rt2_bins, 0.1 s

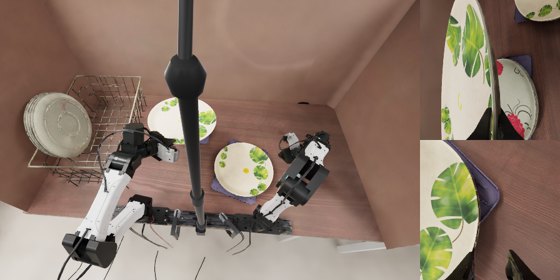R 316 -369 115, 41 34 -85, 46 -88 -12, 21. L 245 138 277, 65 -57 -50, -55 10 -83, 4. Camera -180 -30 964, 54 2 -84, 8 -100 2

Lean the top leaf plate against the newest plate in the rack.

0 128 128 128 128 128 128 203 134 142 138 126 129 143 255
